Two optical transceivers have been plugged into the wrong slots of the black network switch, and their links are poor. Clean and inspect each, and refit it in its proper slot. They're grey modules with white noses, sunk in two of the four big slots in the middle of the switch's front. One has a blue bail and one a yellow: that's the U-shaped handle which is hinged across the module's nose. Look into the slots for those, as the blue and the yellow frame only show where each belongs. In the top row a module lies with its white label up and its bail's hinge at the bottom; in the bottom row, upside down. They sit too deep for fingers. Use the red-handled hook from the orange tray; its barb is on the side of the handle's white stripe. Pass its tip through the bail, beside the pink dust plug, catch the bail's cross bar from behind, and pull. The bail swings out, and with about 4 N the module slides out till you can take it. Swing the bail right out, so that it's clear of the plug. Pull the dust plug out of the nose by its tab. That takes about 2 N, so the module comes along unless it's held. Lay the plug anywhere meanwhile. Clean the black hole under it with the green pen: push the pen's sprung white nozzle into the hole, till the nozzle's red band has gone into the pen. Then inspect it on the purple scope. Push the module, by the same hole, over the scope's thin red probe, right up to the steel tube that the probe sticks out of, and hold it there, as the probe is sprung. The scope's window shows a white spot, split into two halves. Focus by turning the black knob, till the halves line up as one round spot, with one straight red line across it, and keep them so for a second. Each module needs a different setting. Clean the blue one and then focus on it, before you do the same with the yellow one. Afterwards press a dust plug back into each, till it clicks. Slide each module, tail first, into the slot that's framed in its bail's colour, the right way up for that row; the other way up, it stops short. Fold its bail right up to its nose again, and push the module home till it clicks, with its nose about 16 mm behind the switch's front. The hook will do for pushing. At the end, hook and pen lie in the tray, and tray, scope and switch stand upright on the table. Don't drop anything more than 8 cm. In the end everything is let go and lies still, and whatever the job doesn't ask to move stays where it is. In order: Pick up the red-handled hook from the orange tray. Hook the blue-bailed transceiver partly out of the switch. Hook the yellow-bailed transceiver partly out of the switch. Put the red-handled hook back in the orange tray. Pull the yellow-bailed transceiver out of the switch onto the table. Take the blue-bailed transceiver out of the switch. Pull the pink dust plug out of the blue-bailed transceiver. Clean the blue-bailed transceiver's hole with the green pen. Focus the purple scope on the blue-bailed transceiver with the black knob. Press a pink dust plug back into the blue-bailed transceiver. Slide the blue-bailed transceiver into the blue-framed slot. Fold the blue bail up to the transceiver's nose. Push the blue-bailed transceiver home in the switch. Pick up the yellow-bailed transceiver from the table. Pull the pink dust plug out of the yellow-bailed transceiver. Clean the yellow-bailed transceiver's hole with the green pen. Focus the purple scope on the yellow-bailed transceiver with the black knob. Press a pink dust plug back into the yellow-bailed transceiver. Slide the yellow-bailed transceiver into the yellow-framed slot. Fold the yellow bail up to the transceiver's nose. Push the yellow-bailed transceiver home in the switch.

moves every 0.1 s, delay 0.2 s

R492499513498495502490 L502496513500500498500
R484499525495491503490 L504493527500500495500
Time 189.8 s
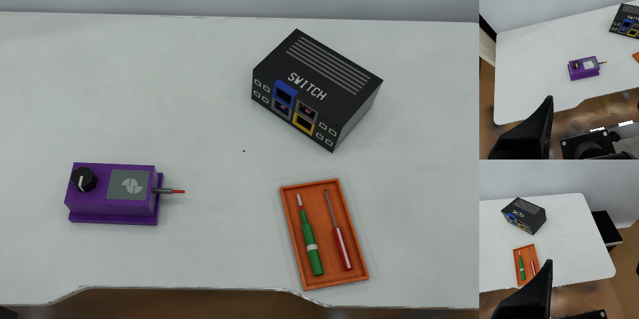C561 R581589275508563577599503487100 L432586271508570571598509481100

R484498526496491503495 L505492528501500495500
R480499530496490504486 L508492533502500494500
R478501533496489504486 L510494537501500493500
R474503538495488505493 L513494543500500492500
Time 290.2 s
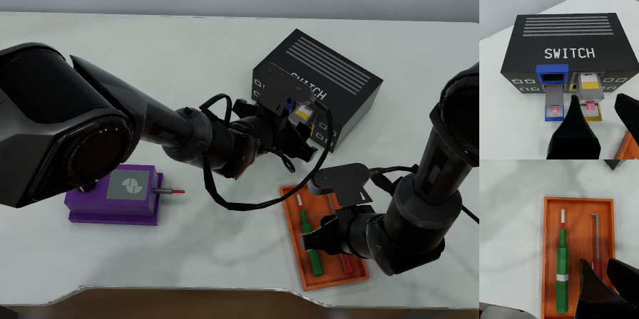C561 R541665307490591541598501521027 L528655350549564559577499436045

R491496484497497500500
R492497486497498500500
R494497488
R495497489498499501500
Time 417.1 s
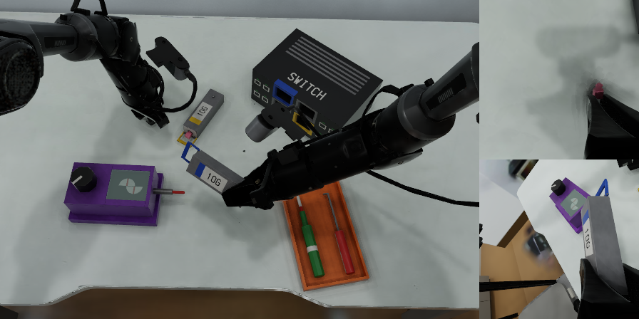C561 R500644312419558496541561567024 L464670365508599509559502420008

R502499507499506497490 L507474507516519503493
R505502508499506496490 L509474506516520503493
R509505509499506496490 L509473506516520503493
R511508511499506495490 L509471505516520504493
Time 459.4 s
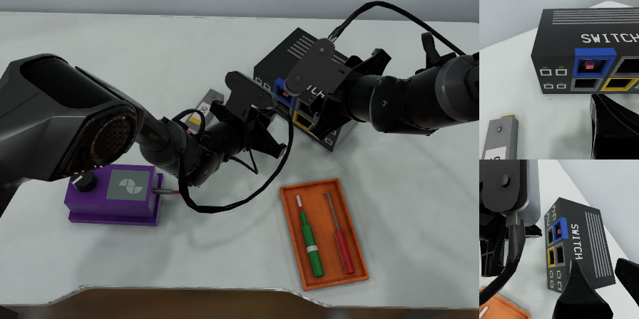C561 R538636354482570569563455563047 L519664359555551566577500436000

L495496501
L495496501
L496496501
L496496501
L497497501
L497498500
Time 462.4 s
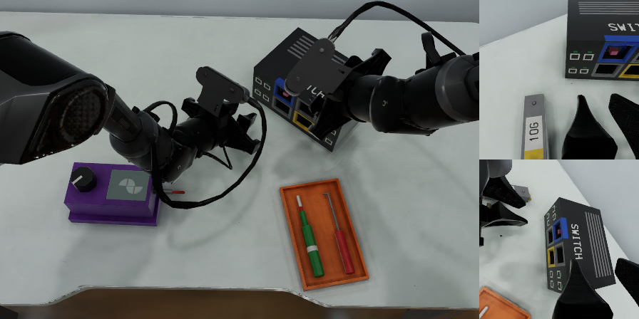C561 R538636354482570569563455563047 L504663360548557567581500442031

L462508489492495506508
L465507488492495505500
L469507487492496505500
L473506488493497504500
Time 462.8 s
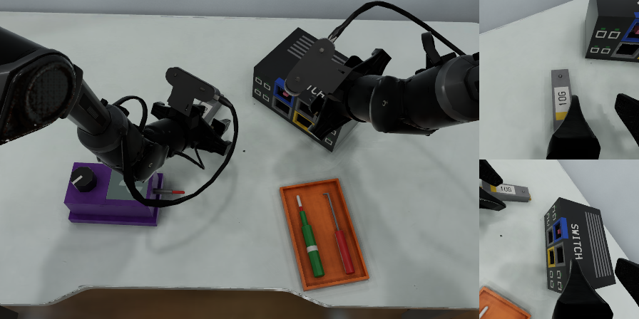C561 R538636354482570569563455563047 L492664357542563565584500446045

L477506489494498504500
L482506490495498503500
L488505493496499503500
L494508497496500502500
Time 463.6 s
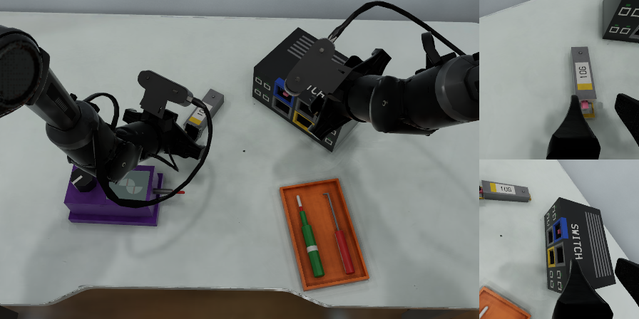C561 R538636354482570569563455563047 L483664355537569563586500450045

L497517501496499502500
L497515500497500502500
L497512499497500502500
L498510498497500502500
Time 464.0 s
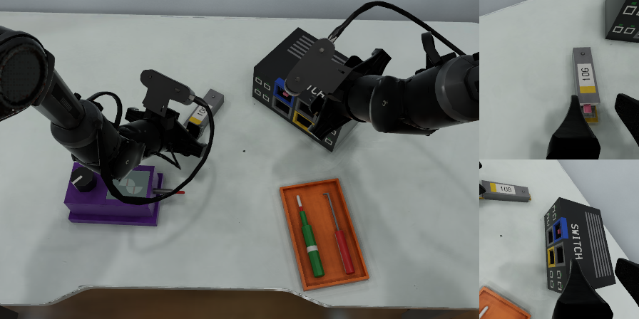C561 R538636354482570569563455563047 L483666356536569563587500450045

L498509497497500501500
L499509497497500501500
L499509497
L499509497
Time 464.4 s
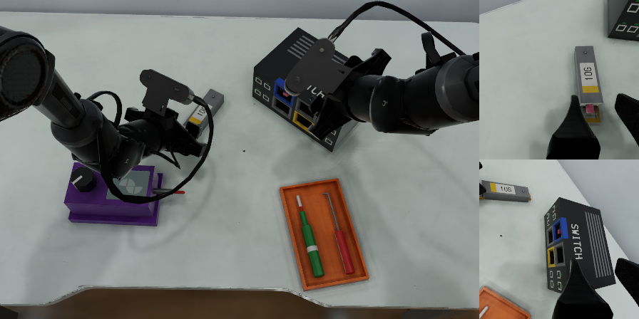C561 R538636354482570569563455563047 L482666356536569562587500450045

L499509497
L499509497
L499508497
L499505498
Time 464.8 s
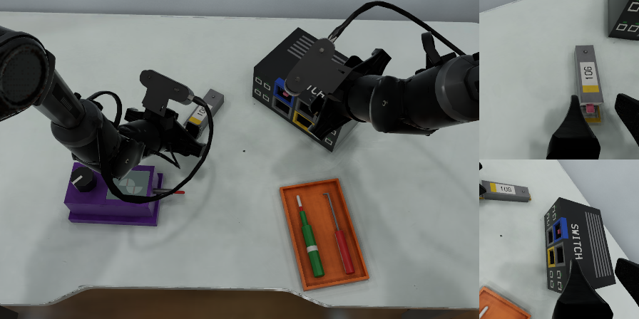C561 R538636354482570569563455563047 L482667356536570562587500450045

L500502499
hold
hold
L502505504
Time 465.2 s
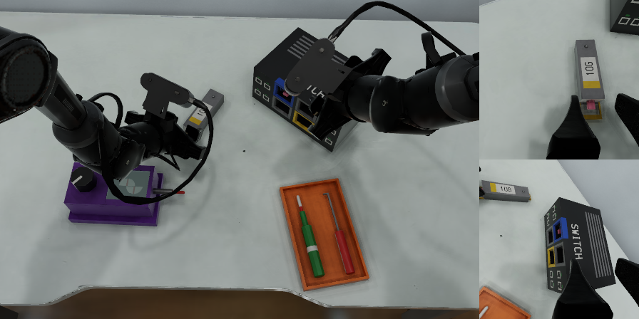C561 R538636354482570569563455563047 L482668356535571561587499450045

L504509507
L504510507
L505510506500500500496
L505509505
L505507504
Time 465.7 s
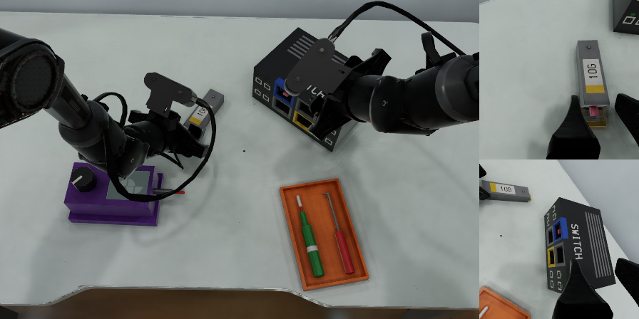C561 R538636354482570569563455563047 L483671358535571561587500451045

L505507504
L506506504
L506507504
L505505502
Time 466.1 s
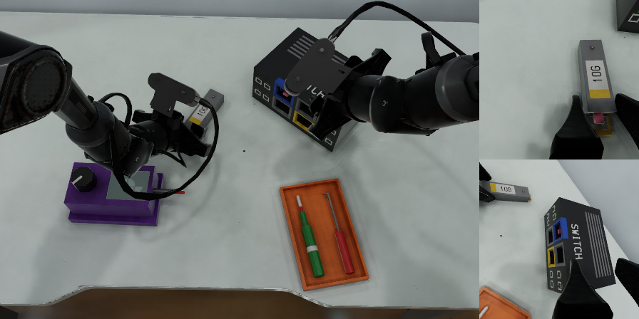C561 R538636354482570569563455563047 L484673360535571561587500451043

L504503500
L504501498
L504501498
L503501498
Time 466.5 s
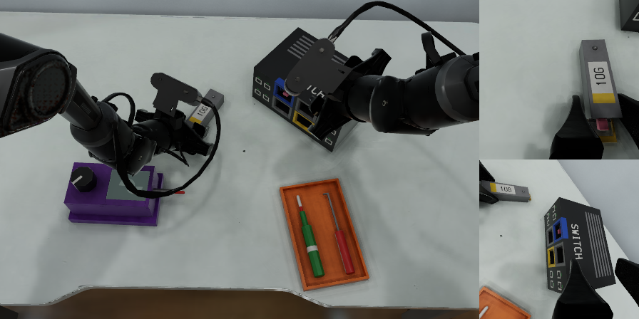C561 R538636354482570569563455563047 L485675361535571561587500450043

L502501499
L502500499
L502500499
L502500499
L502500499
L502500499
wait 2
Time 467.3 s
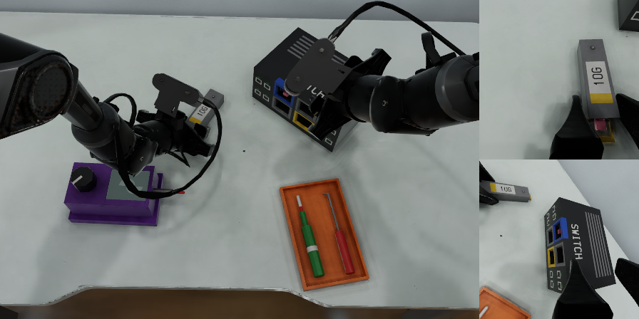C561 R538636354482570569563455563047 L485675360535571561587500450043

hold
hold
hold
R503498503503496497500 L500500500500500500460
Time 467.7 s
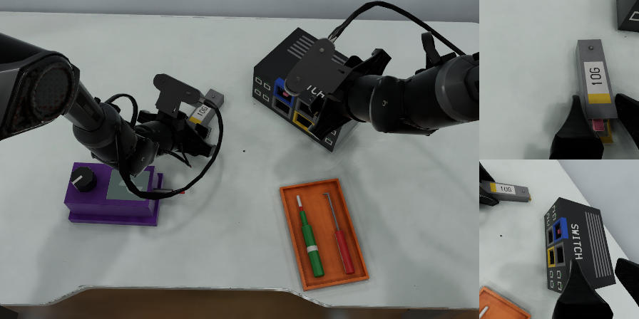C561 R538636354482570569563455563047 L485675360535571561587500450043

R507495506506492494500 L500500500500500500460
R507492509510487491500 L501487499500501500471
R508490510513484490500 L501474499501501500471
R506490508513483490500 L508464493501504496471
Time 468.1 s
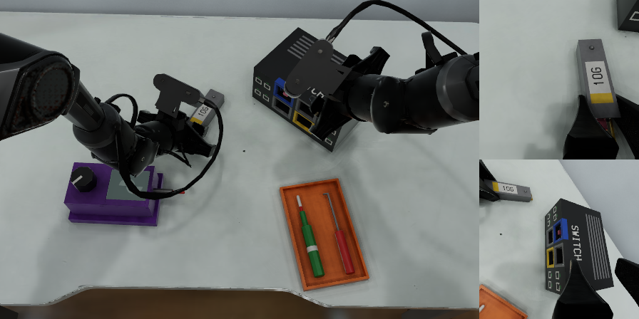C561 R538635356479568571554448566047 L485674360535572560587500450030

R504492505512482490500 L516456490503507492490
R503494503509487493500 L518462492504507492490
R501495500508487494500 L523465488504510489490
R500495499508486494500 L527465484504511486490
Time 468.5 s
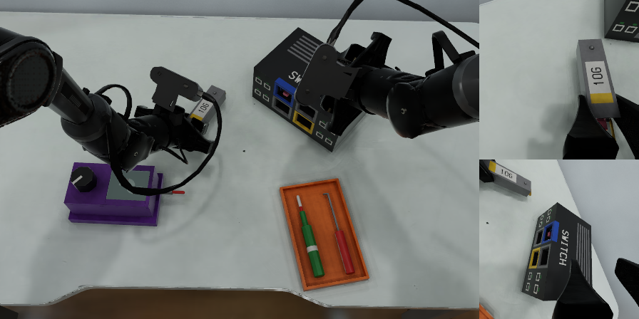C561 R539632358472562574536436568047 L488665356541570558584495446030

R500496498508487494500 L526467485503511486490
R498495496509485494500 L528464485502513485490
R497495494509482493500 L530460485501514483490
R495495491510479493495 L531458484499516481490
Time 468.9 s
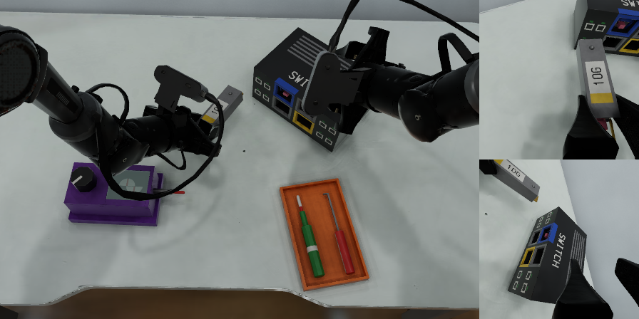C561 R539631358465558574522428566047 L496658350556564552576484437030

R494496487510477493495 L530457484497517481490
R492497483509477494500 L526461481495518483490
R491498481509476495500 L523462479493519485490
R490498477508476496500 L518464476492520488490
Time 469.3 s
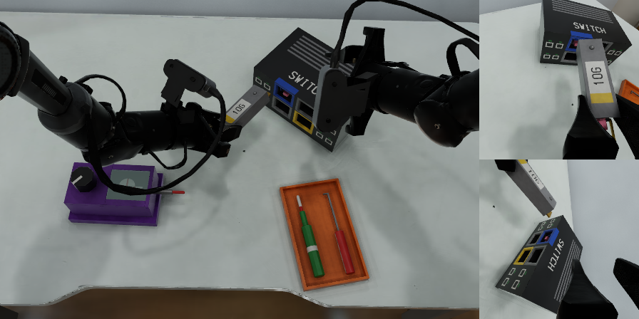C561 R537630356453554570503422562043 L504650344573557538562469428030

R490499474507475496500 L513467473490520490490
R491501469505475497500 L507472472490519493490
R492502466505475497500 L502477473490517495490
R493502465504477498500 L500482483494511497490
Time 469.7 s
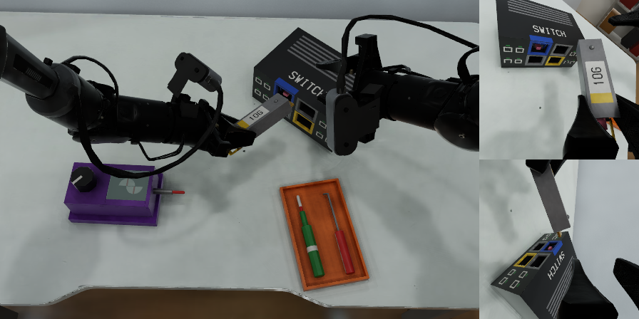C561 R533629348437551558481417553043 L508643334584553513542453422030

R494501468503480499500 L500485492497506497490
R496501472502483500500 L500487499500503497490
R497500479501488501500 L500487502501502497490
R495502485500492501500 L500487503502501497490
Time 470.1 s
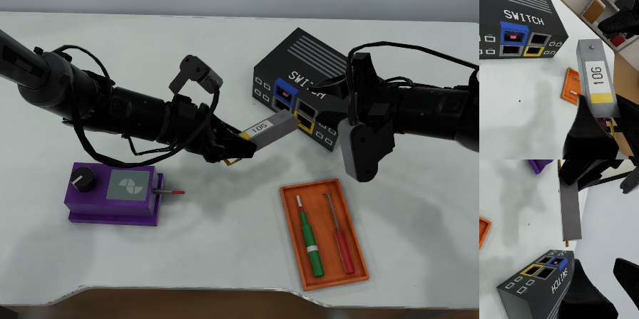C561 R531629341427551546469416545043 L508642331584554504537448423030

R493503490499494501500 L500488503502501497490
R492505492499496501500 L500488503502501497490
R490505493499496501500 L500488502502501497490
R489504495500496501500 L500488502502501497490
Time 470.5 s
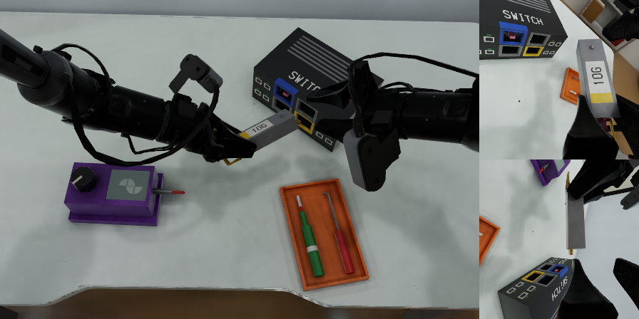C561 R530631338425551541466416543043 L508641331584554504536448423030

R489503496501495502500 L500488502502501497490
R491501497501496502500 L500488502502501497490
R493500497500497502500 L500488502502501497490
R495499497 L500491502501501497490
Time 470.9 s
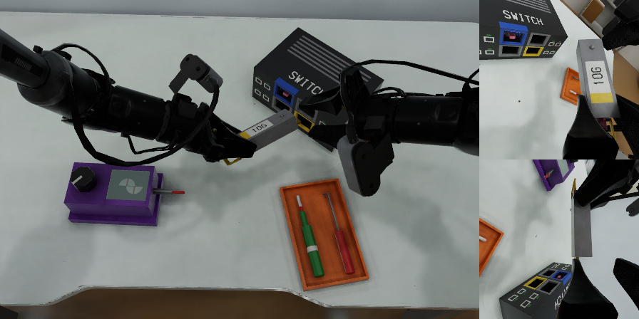C561 R528632337423551538465416542043 L508641331585553504536448422030

R497499498 L500493501
R497498498 L500493501
R497498498 L500494501
R497498498 L500494501
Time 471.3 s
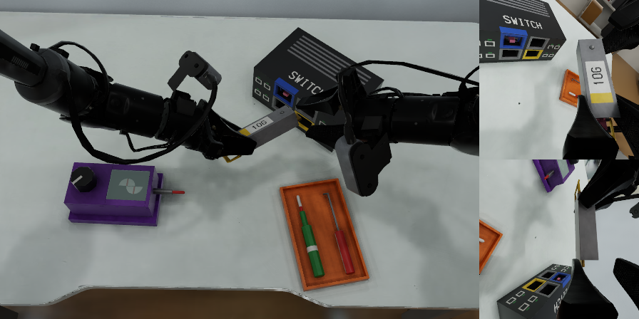C561 R528632337423551538464416541043 L508640331585552504536448422030

R497498497 L501494501
R497499497 L500494501
R498499498 L501494501
R498499498 L500494501
R498499498 L501494501
R499499498 L500494501
R498499498 L501494501
R499499498 L500494501
L500494501
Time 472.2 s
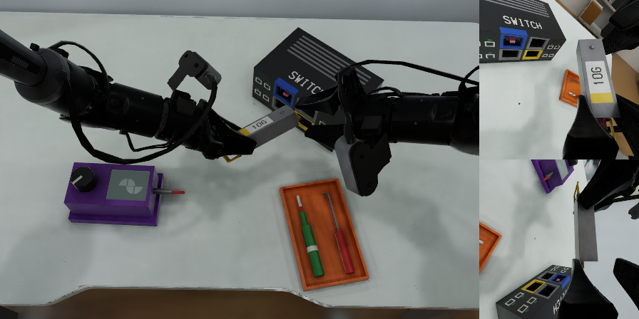C561 R527632337422551538465416541043 L508640331585552504536448422030

L500494501
L501494501
L501494501
L500495501
L500495501
L500495501
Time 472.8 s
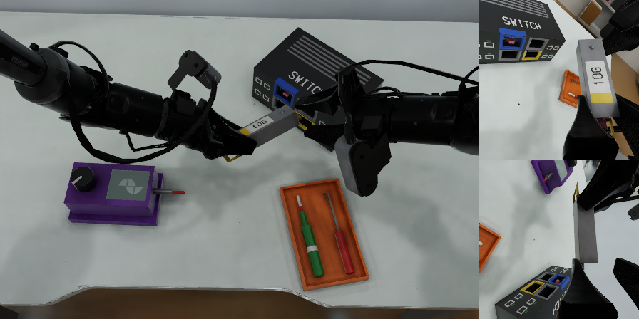C561 R527632337422550537465416541043 L508640331585552504535448422030

L500495501
L500496501
L500496501
L500496501
L501496501
L501496501
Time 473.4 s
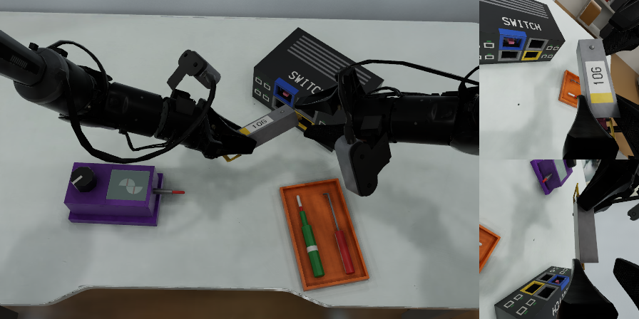C561 R527632337422550537465416541043 L508639331586551504534448422030

L500496501
L500497501
L500497501
L500497501
L501497500
L500497500
L500497500
L500497500
L500498500
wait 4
R493504503500501500500
R489507505501501501500
R489507506
R490505509502502501495
R490502511502502501495
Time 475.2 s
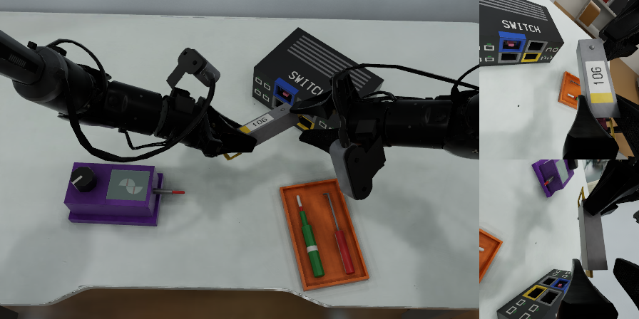C561 R525634336422551536465416542043 L508638331586551504534448422030

R490501511
R493501509
R494501509
R493502509
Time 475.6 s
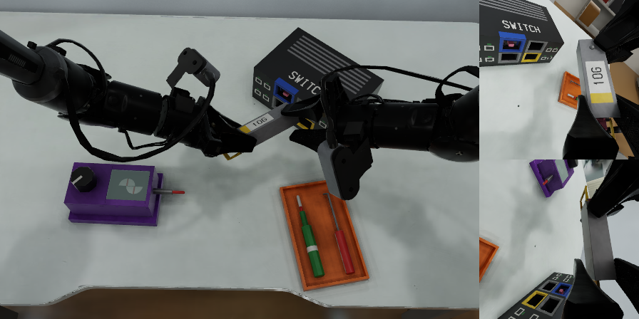C561 R522635337421550537467416543039 L508638331586551504534448422030

R492502510
R494502510
R497502509
R499501508
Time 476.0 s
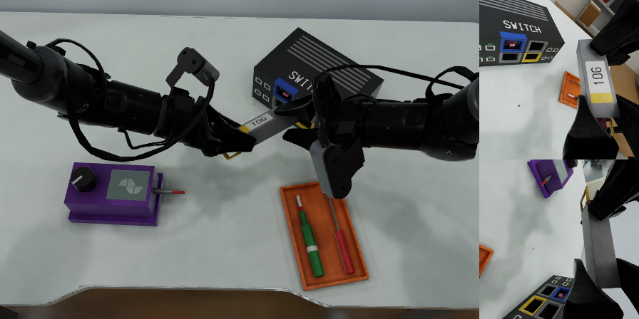C561 R519636338421549537467415542039 L508638332586551504534448422030

R500501507
R500500506
R500500506
R500500506
R501500506
R501500506
R501500506
R501500506
R501500506
R501500505
R500501504
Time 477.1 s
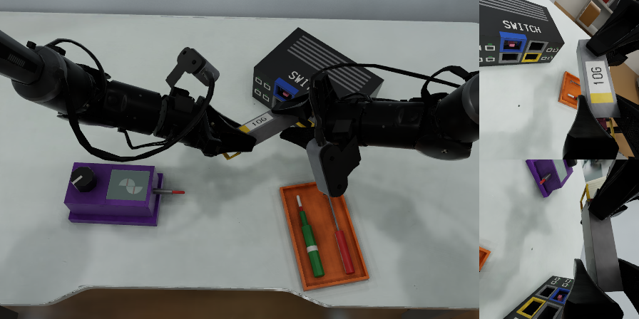C561 R519636339421549538467415542039 L508638332586551504534448422030

R500501502
hold
hold
hold
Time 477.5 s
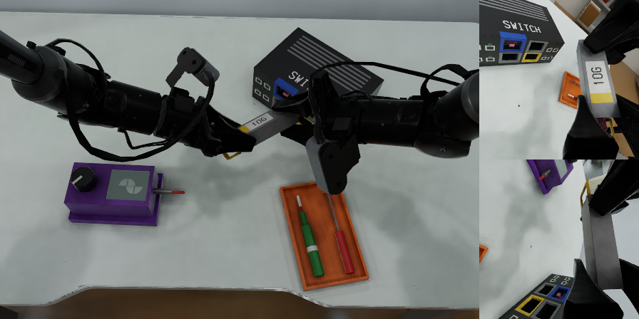C561 R519636340422549538467415541039 L508638332586551504534448422030

R500500501501500500461
R500500501501500500461
R500501500500500499476
R501501500500500499477
R501501500500500500477
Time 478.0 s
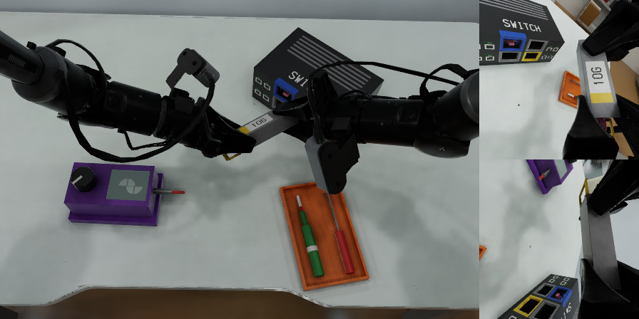C561 R519636340422549538467415541024 L508639331586551504535448422030

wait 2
L501499501500500500525
L501499501500500500525
L501499501500500500521
R500498500
R499497500 L499503502
R499497501 L499503501
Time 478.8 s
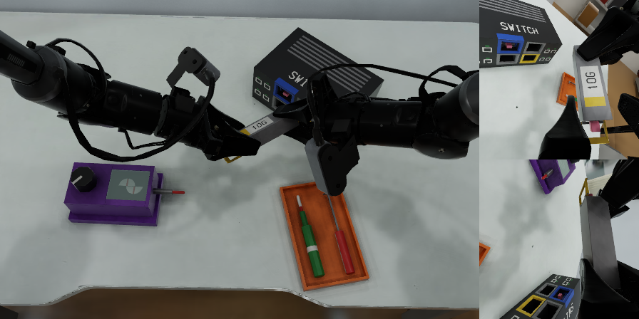C561 R519637340422550538466415541024 L509638331586550503533448421053

R499497501 L498503501
R499497501 L487497499
R499497501 L476491498
R500497501 L467487497
R500497501 L462485497
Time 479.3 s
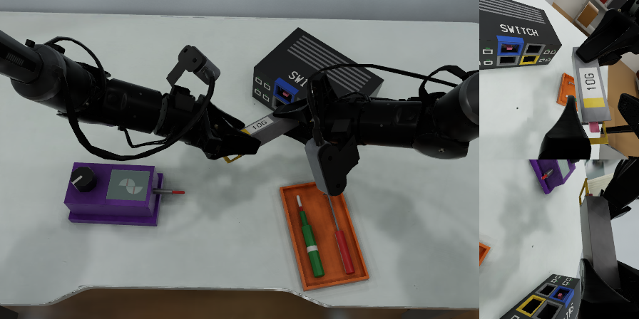C561 R519637340422550538466415541024 L507636331586550503533449420053

R499498498503497496490 L473491497
R498498496506494493490 L485497497
R498498494509490489490 L494502496
R497497493512488486490 L496503496
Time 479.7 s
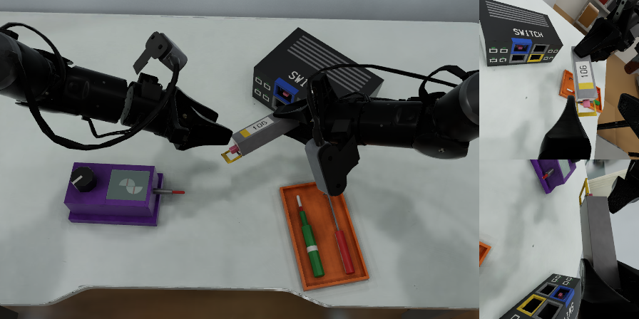C561 R520638339423552537462416539024 L498631332586550504533450420053

R498497493513487485490 L496503497
R499497494513487485490 L496502498
R501496495513487485490 L501512490499499505482
R502496495513487485490 L505521482500499509482
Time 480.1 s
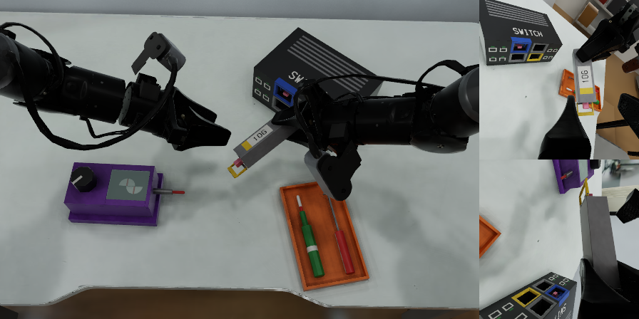C561 R519638337427559534446419525024 L498631331586550504533449420053

R502496497512489488490 L506528477500500512479
R501496498509491491490 L504528479501500512488
R501495499507493493490 L501525483501499511493
R500495499506494494490 L499521487501499510500
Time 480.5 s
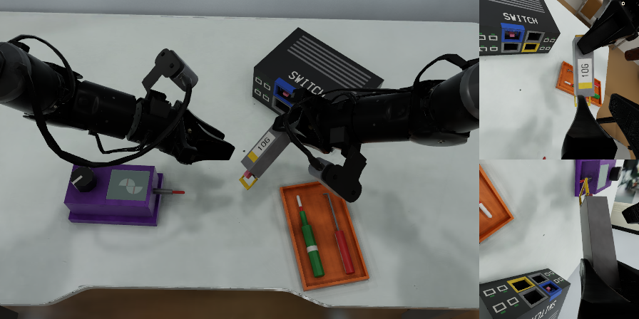C561 R520638336432566532433426508024 L501638324581559503537453420026

R500495500505496496490 L498516491501499508500
R499495501504497498490 L499514495500499505500
R499495501503498499490 L500513497500499504500
R499495501 L501513498500499503500
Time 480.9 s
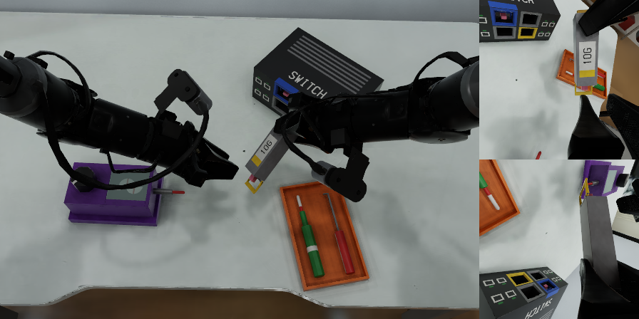C561 R521638335433568531430429503024 L502641321578563503539456419025

R499495501 L502515497499499504500
R499495501 L502516497499499504500
R499495501 L502516498499498504500
R499496501 L500514500499498503500
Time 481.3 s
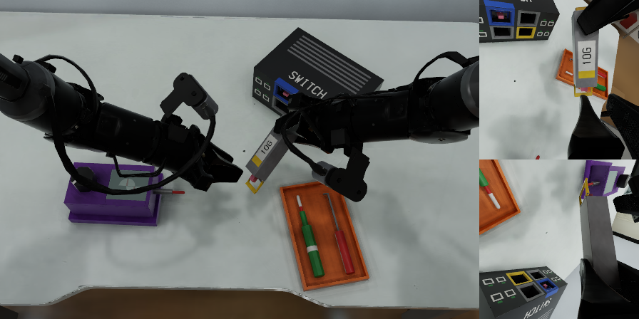C561 R521638335433567531430429503024 L504642320577564503539457419025

L498512501499498503500
L497510501
L497509501
L497509500
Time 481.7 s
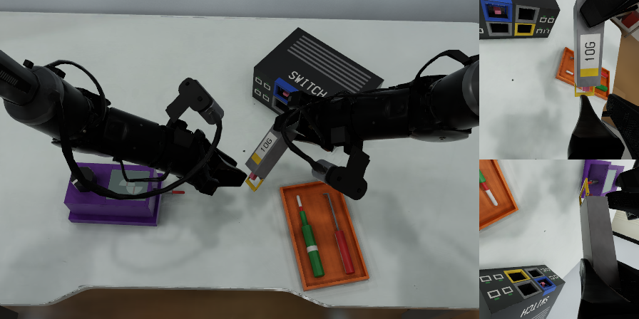C561 R520637336433567532429429502024 L505644320576564504540457419025

L496509500
L496509500
L496509500
L496509500
L496509500
L496509500
L497508500
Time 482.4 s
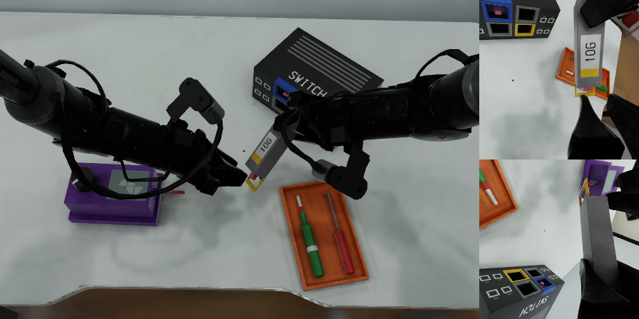C561 R520637336433567532429429501024 L505644320576565504540457419025

L498505500
L498503500
L499503500
L499503500
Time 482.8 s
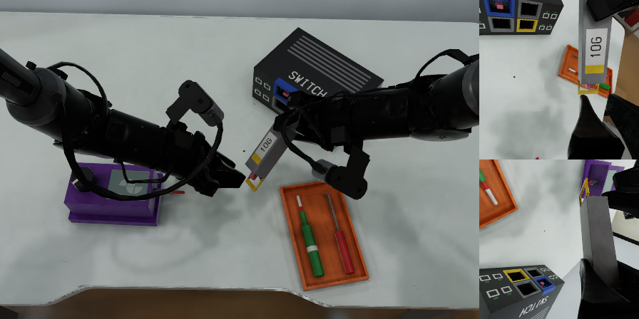C561 R520637336433567532429429501024 L504645320575566504541457420025

L499503500
L499503500
L499503500
L499503500
L499502500
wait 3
L504504500499500500500
L508507500498499499500
L510508500
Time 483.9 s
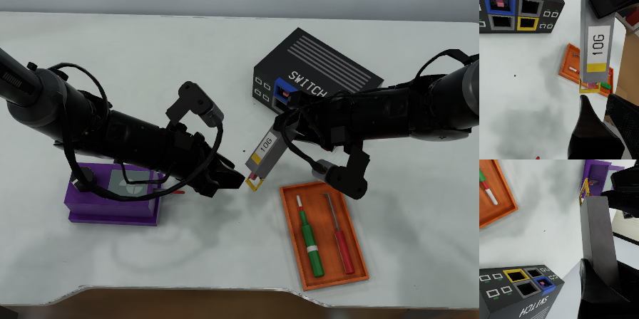C561 R520637336433567532429429501024 L504646320575566504542457420025

L509507500
L508505500
L507505500
L507505501
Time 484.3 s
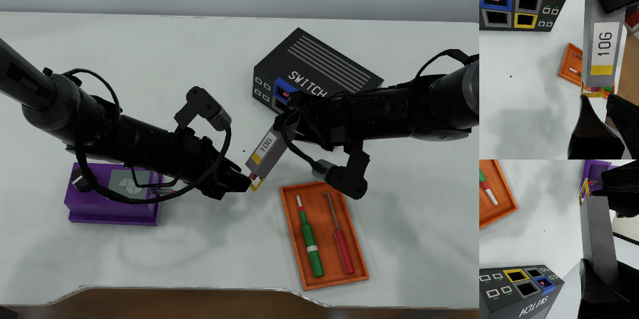C561 R520637336433567532429429501024 L507649320575566503542456421025

L507505501
L506504501
L503502500
hold
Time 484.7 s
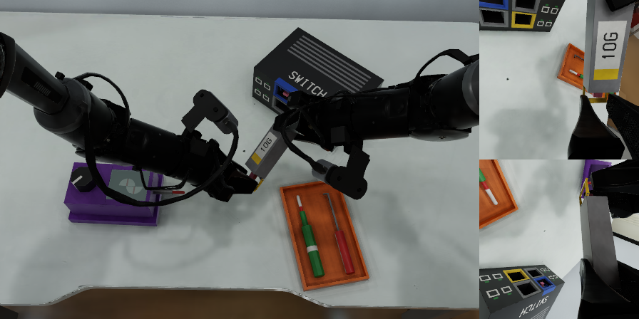C561 R520637336433567532429429501024 L509651320575566503542456421025

hold
hold
L500500500499500500475
L500500500499500500475
